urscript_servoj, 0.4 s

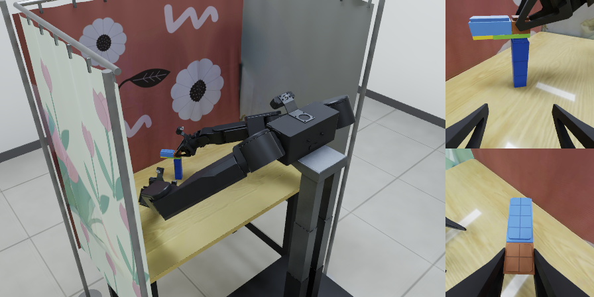R joints -58 0 78 -59 -58 -14 31, 582 154 147, 57 55 -61, 70 -72 0, 30. L joints 42 -45 -69 52 40 -41 29, 508 265 79, 54 -80 -24, -83 -56 0, 76. Camera -789 1011 1269, 64 -52 -56, -64 -77 0
servoj([-1.0150, 0.0003, 1.3641, -1.0278, -1.0186, -0.2395, 0.5354]) # right
rq_move(177) # right
servoj([0.7405, -0.7827, -1.2034, 0.9138, 0.7005, -0.7168, 0.5100]) # left
rq_move(62) # left

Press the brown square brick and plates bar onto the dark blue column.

servoj([-1.0130, -0.0012, 1.3675, -1.0164, -1.0190, -0.2220, 0.5244]) # right
rq_move(255) # right
rq_move(60) # left
